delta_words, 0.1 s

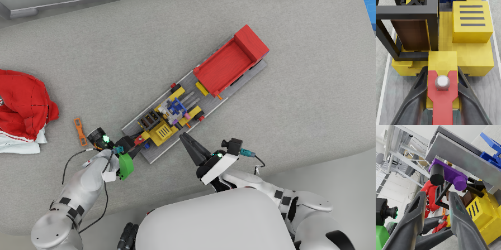R 7 908 53, -65 -1 76, 37 87 32, 19. L -101 974 57, 66 50 56, 64 0 -76, 18. Camera 1023, 1 100 9, 100 -1 0

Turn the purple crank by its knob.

R left 2 away 3 tipaway 0 open 1 L right 0 close 18
